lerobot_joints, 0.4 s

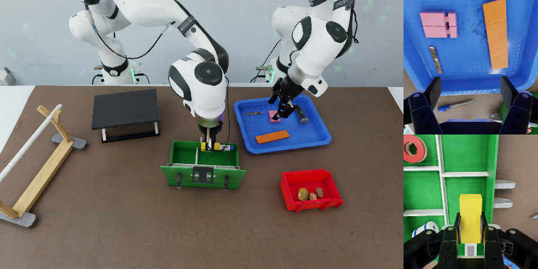R joints 31 26 7 -95 1 121 133, 511 19 79, -5 4 -100, -100 7 5, 26. L joints -20 -22 -2 -152 -24 132 -93, 376 251 110, -2 -29 -96, 100 3 -3, 76. Camera 1034 -25 847, -60 1 -80, 1 100 1
{"right_j1.pos": 31.2, "right_j2.pos": 26.1, "right_j3.pos": 7.1, "right_j4.pos": -95.3, "right_j5.pos": 1.2, "right_j6.pos": 120.9, "right_j7.pos": 133.0, "right_grip.pos": 30, "left_j1.pos": -19.9, "left_j2.pos": -21.9, "left_j3.pos": -1.5, "left_j4.pos": -152.4, "left_j5.pos": -23.7, "left_j6.pos": 132.4, "left_j7.pos": -92.7, "left_grip.pos": 87}

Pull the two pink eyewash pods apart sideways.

{"right_j1.pos": 31.7, "right_j2.pos": 27.1, "right_j3.pos": 6.9, "right_j4.pos": -93.3, "right_j5.pos": -1.6, "right_j6.pos": 119.9, "right_j7.pos": 134.7, "right_grip.pos": 0, "left_j1.pos": -15.8, "left_j2.pos": -32.0, "left_j3.pos": 3.9, "left_j4.pos": -167.2, "left_j5.pos": -23.0, "left_j6.pos": 136.4, "left_j7.pos": -81.8, "left_grip.pos": 87}
